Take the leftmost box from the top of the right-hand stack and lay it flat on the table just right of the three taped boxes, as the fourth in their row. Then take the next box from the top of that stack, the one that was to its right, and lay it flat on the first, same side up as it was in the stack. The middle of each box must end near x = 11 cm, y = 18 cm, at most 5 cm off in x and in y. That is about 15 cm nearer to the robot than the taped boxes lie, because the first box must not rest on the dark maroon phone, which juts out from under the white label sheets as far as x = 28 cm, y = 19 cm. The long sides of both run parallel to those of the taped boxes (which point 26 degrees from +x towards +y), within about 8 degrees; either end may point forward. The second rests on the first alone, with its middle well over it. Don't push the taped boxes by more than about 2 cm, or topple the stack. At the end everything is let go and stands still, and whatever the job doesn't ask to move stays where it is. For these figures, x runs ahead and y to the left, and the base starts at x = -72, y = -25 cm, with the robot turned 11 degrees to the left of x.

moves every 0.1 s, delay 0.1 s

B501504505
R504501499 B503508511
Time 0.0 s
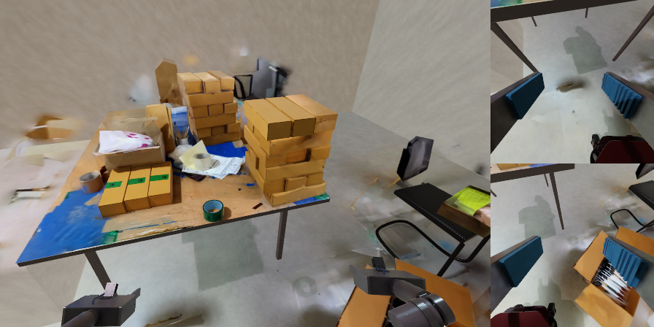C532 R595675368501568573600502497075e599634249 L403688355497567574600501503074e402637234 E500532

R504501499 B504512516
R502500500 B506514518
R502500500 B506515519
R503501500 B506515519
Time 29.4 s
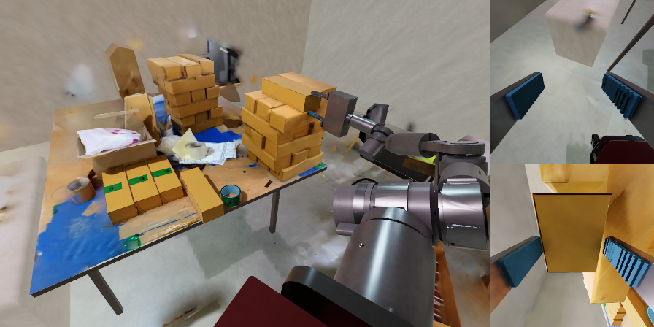C535 R564581477446499584499600500075e610561351 L342680226439567541557501582074e439629154 E445535

R498500502
R498500502
R498500503
R498500503
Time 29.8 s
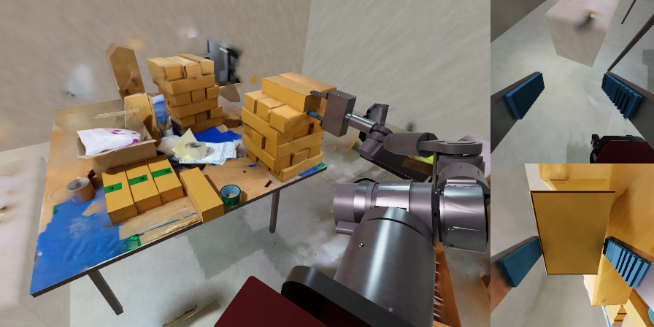C535 R563581477446499584499600500075e609561351 L342680226439567541557501582074e439629154 E445535

R499499502
hold
hold
hold
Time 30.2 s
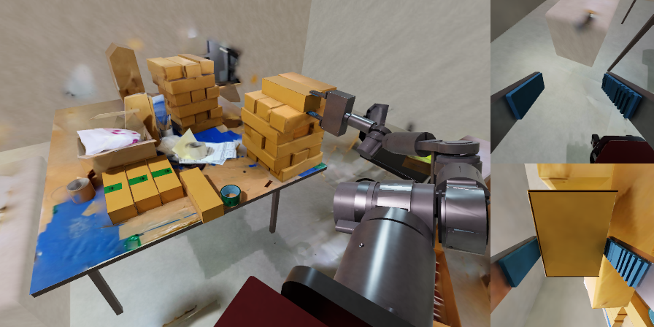C535 R563581478446499584499600500075e608561352 L342680226439567541557501582074e439629154 E445535

hold
R500501501500500499460
R500501500500500499460
R500500500500500500460
R500500500500500500460
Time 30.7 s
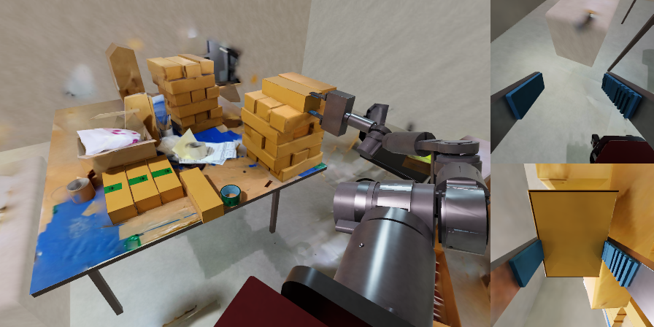C535 R563581478446500584499600500064e608561352 L342680226439567541557501582074e439629154 E445535

R499500500500500500460
R500488498
R500474495
R496475492
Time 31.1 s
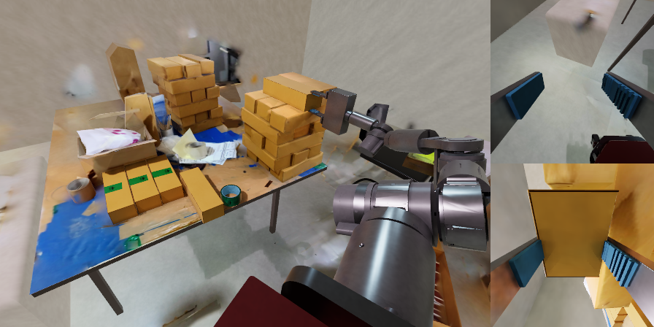C535 R564577478447500585499600499064e610559351 L342680226439567541557501582074e439629154 E445535

R491478490
R489476489
R489475488
R494487493
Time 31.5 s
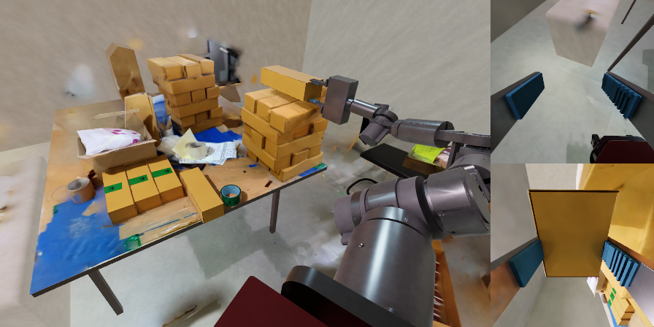C535 R560567474447500585500600499064e613554347 L342680226439567541557501582074e439629154 E445535

R499498499
hold
hold
hold
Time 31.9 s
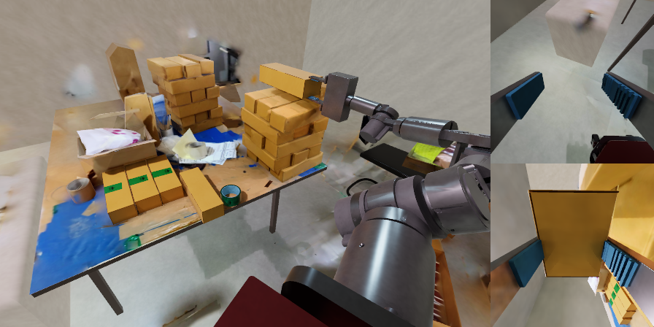C535 R559564473447501585500600499064e615554345 L342680226439567541557501582074e439629154 E445535

hold
hold
R501500500e501504499
R503501499501502500490e502510496
R506504499501504500490e503517494
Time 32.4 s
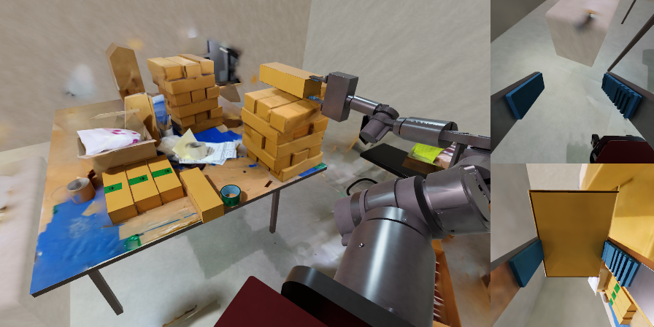C535 R559564473448500585500600500064e615556345 L342680226439567541557501582074e439629154 E445535

R508506499499505501490e503525492
R507508498499506501490e501533491
R503510496500506501490e497540491
R498510494499505501490e492545493
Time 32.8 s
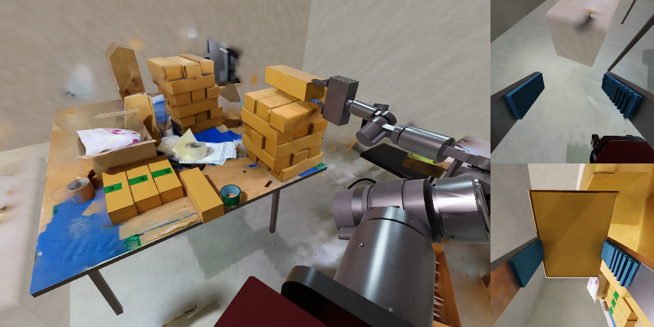C535 R561567472454500589500600500064e615567342 L342680226439567541557501582074e439629154 E445535

R492506494499504502490e487547496 L500498500e499505499
R486508493499503501490e481552500 Le499509499
R479507490e472553502 L500506500
R474502489499500501490e465548505
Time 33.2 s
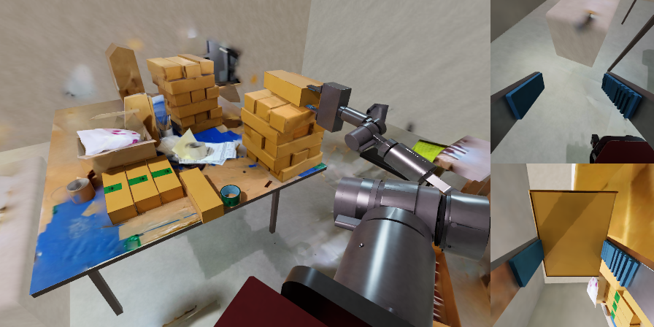C535 R559575469459502591499600498064e610591340 L344683227439567542557501582074e441632154 E445535

R470497489e459543509
R469494488500498501490e456537511
R469489487501497501490e454531512
R470488487501497501490e456523512
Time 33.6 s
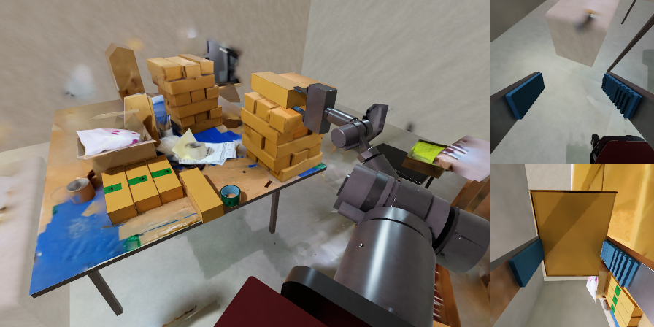C535 R545573463456503590500600497064e594608343 L344683227439567542557501582074e441632154 E445535

R473486488501497501490e459517512
R478488489501497501490e466511510
R485490492e474507507
R492494496501500501490e484504505
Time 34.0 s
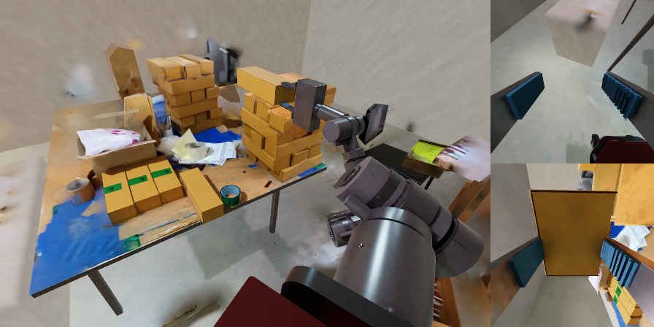C535 R534568458452501588500600499064e578614348 L344683227439567542557501582074e441632154 E445535

R498497500e494502502
hold
hold
hold
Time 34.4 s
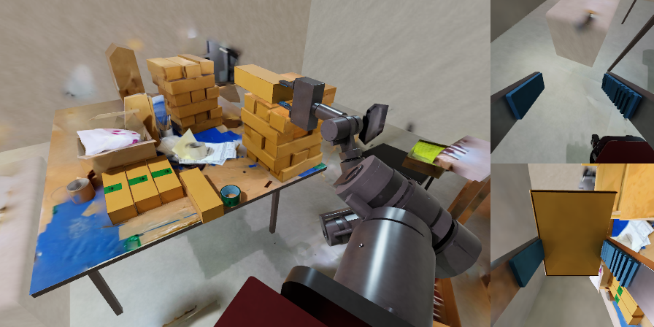C535 R532567457451500587500600500064e575615349 L344683227439567542557501582074e441632154 E445535

hold
hold
R497503500500499500490e500501499
R487511500500497500490e497505496
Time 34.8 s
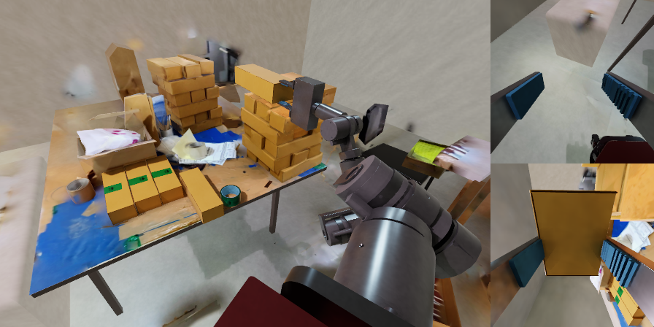C535 R532567457452500587500600500064e574615348 L344683227439567542557501582074e441632154 E445535

R473522499501495499490e492509491
R462531497502493499490e489514486
R453540494502492501490e486517481
R448547490503492502490e484519476
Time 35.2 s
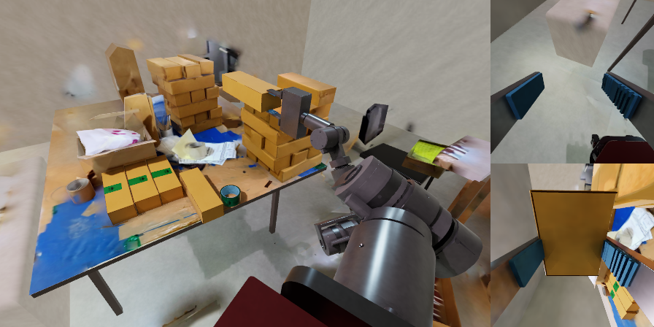C535 R520576456445498583501600503064e571619344 L344683227439567542557501582074e441632154 E445535

R445553484503493502490e482519472
R445557478502495503490e481519468
R447561473501497504490e480518464
R452562468500499504490e480515462
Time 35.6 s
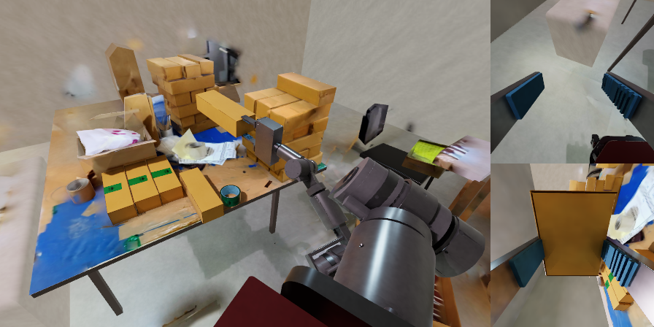C535 R496599449437492578497600508064e563627331 L344683227439567542557501582074e441632154 E445535

R457563463499501503490e481513460
R463561460498504502490e482510460
R469560458497506501490e483507460
R476555457497507499490e486504463
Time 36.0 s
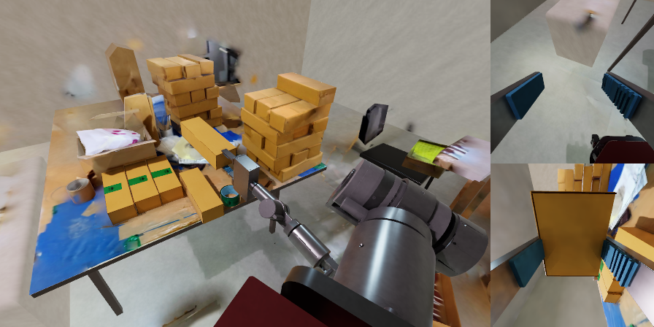C535 R479626433441491580494600508064e555632314 L344683227439567542557501582074e441632154 E445535

R481551457495507500490e487501465
R485544461496506498490e489500470
R489534467497505497490e491499476
R493525474497504498490e493499481
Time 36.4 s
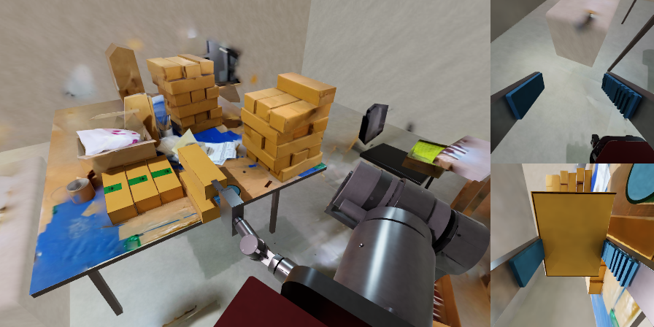C535 R471647416449496586497600502064e550632301 L344683227439567542557501582074e441632154 E445535

R497514484498502498490e496499489
R498505494e499500496
hold
hold
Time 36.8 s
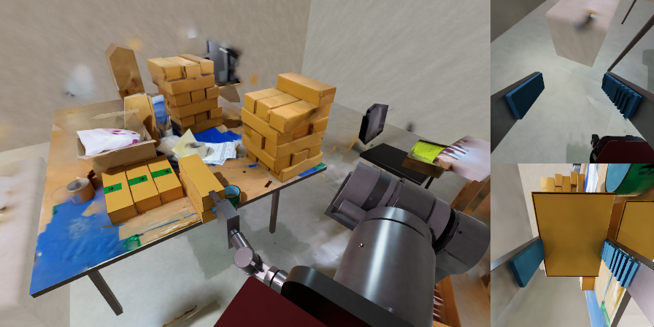C535 R470652410452500588499600500064e548632296 L344683227439567542557501582074e441632154 E445535

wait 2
R500503500
R499506499
R499506499500501500490
R500505500
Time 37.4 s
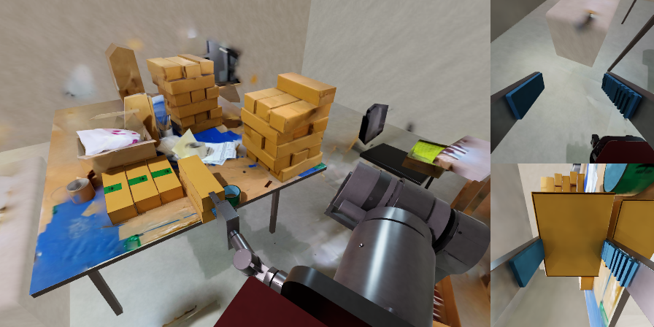C535 R470653410452500588500600500064e549632297 L344683227439567542557501582074e441632154 E445535

R500505500
R499505500
R499503500
R500502500
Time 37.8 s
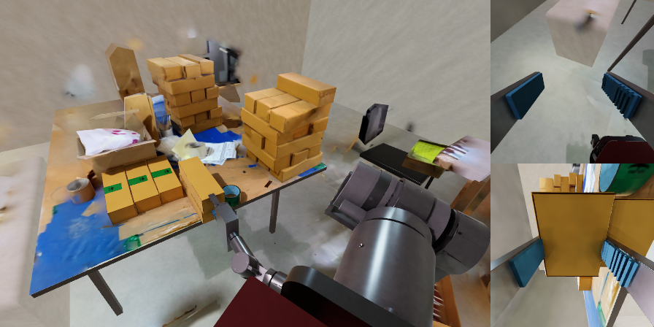C535 R470655410452500588500600500064e549632298 L344683227439567542557501582074e441632154 E445535

R500503500
R500504500
R500504500
R500503500
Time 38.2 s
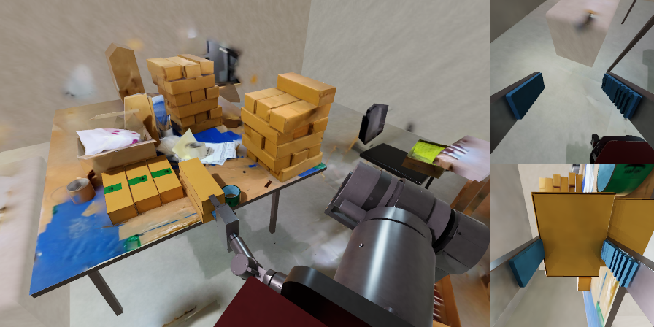C535 R470657409452500588500600500064e549632299 L344683227439567542557501582074e441632154 E445535

R500503500
R500504500
R500503500
R499503500
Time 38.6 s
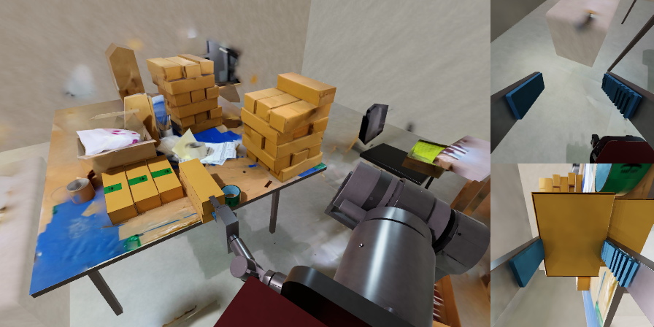C535 R470658409452500588500600500064e549632300 L344683227439567542557501582074e441632154 E445535

R500504500
R500503500
hold
hold
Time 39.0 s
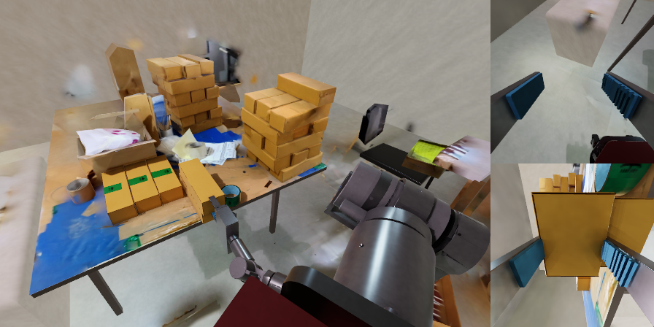C535 R470658410452499588499600501064e549632301 L344683227439567542557501582074e441632154 E445535

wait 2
R498501503
R497501506
R497500506
R497500505
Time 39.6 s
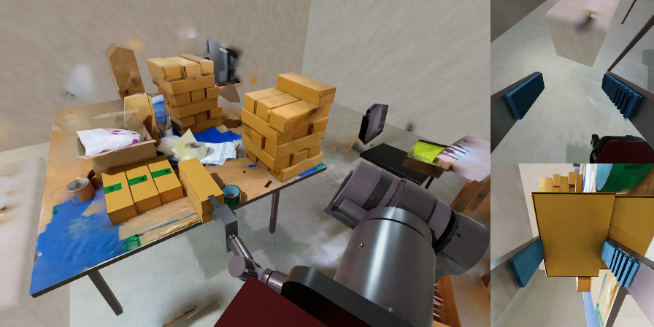C535 R469658411452499588499600501064e548632302 L344683227439567542557501582074e441632154 E445535

R497501505
R497500505
R497500504
R498501503
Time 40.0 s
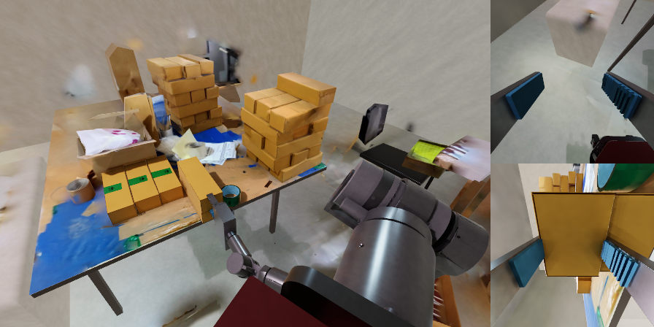C535 R467658413452499588499600501064e547632304 L344683227439567542557501582074e441632154 E445535

R498500503
R498500503
R498501502
R499501502
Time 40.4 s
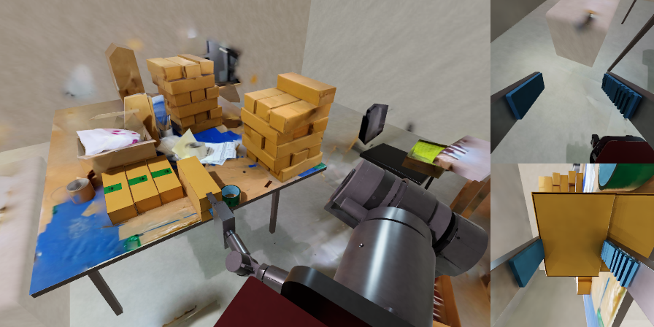C535 R467658414452499588499600501064e546632305 L344683227439567542557501582074e441632154 E445535

R499500503
R498501503
R498501503
R498500503
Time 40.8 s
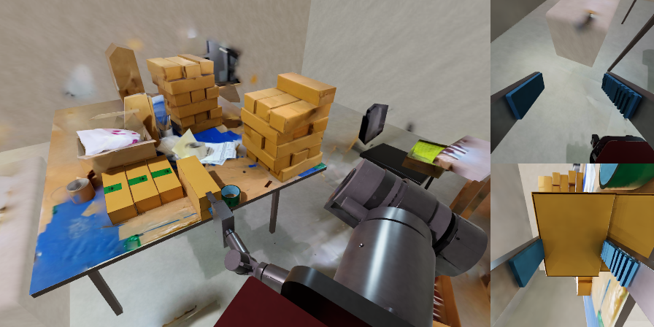C535 R466658416452499588499600501064e545632306 L344683227439567542557501582074e441632154 E445535

R498500503
R498501503e501500507
R498501503e501500507
hold
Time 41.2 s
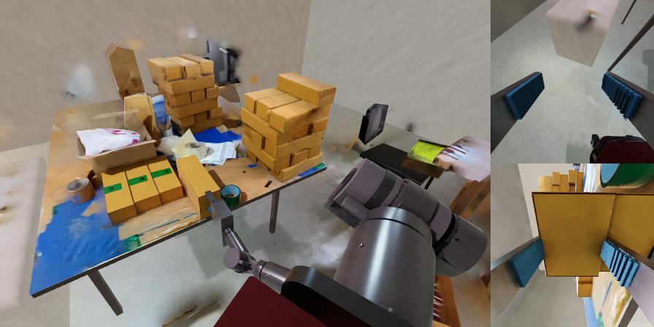C535 R465658417452499588499600501064e545632308 L344683227439567542557501582074e441632154 E445535

hold
hold
hold
R501500499500501500514
R501500498500500500511
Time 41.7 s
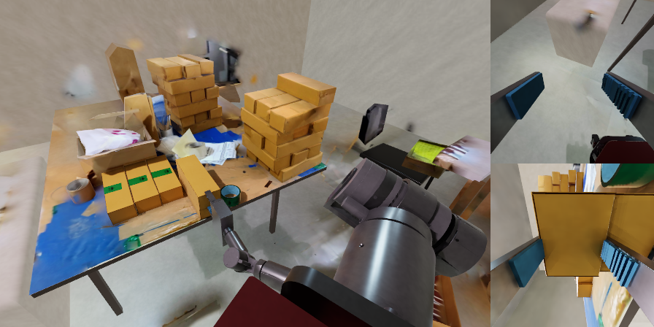C535 R465658417452499588499600501066e545632309 L344683227439567542557501582074e441632154 E445535

R504501493500500500505
R507501489
R507500489
R510491483
